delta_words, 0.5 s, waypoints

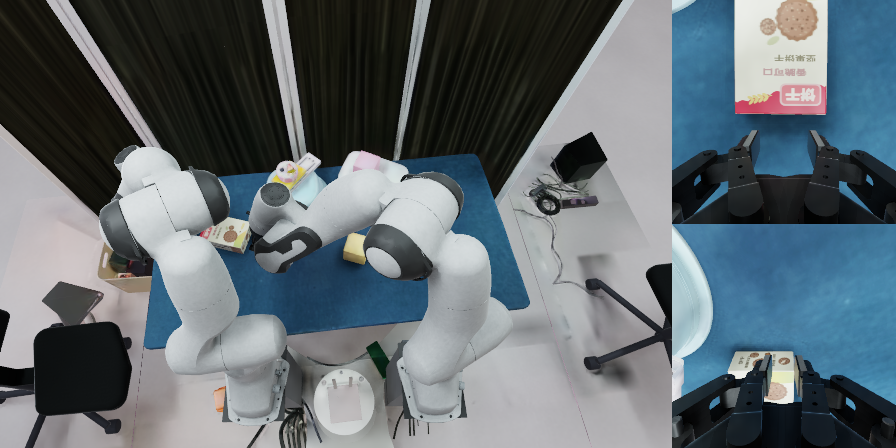R -269 1102 532, -32 94 9, -26 0 -97, 22. L -500 1139 625, 22 97 -7, -24 -2 -97, 45. Camera 1219, -2 88 47, 100 2 0

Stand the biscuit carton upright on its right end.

R left 34 down 42 away 10 cw 2 tipleft 1 close 1 L down 6 away 2 tipaway 1 tipright 1
